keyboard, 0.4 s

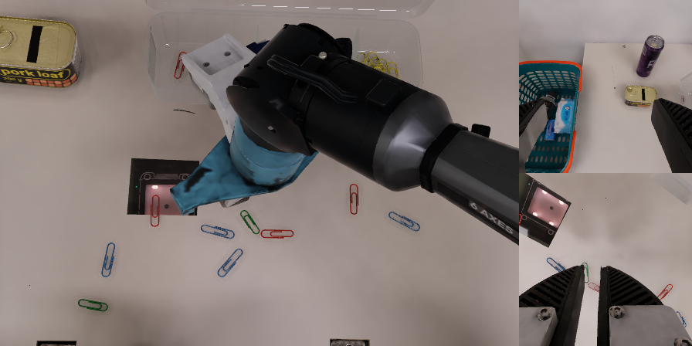R 41 636 219, -4 100 8, 85 -1 53, 13. L -303 360 203, -1 60 80, 100 -2 3, 94. Camera 699, 7 94 34, 100 -7 0

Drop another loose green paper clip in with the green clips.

R> d5 f7 s14 k2 x1
